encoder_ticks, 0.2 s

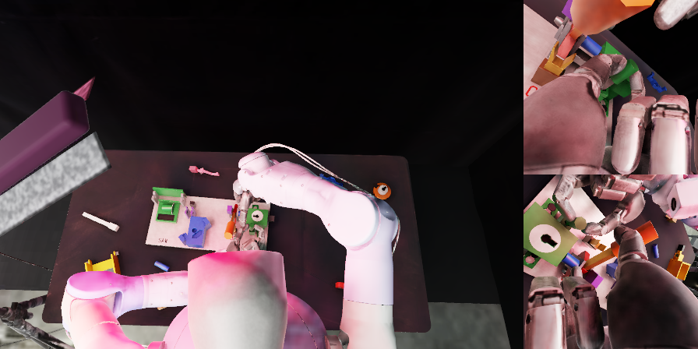R joints 113 -7 -43 71 -30 34 -20, 420 7 124, -60 -4 -80, -80 -3 60, 66, tips -60 -51 201, -57 -130 203, -28 -74 101, -8 -76 93, 11 -84 84. L joints 57 -36 -17 99 114 28 -11, 394 -10 87, 98 -13 13, -13 -99 -2, 12, tips -44 85 191, -44 106 191, -28 79 96, -7 80 91, 12 87 82. Camera 74 -35 1201, 41 -1 -91, -3 -100 0
3332,1966,1561,2861,1704,2437,1816,66,-60,-51,201,-57,-130,203,-28,-74,101,-8,-76,93,11,-84,84,2695,1635,1860,3177,3350,2367,1927,12,-44,85,191,-44,106,191,-28,79,96,-7,80,91,12,87,82

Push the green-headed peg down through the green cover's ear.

3332,1966,1561,2861,1704,2437,1816,70,-60,-51,201,-57,-130,203,-28,-74,101,-8,-76,93,11,-84,84,2692,1639,1860,3168,3351,2366,1920,0,-44,85,191,-44,106,191,-28,79,96,-7,80,91,12,87,82
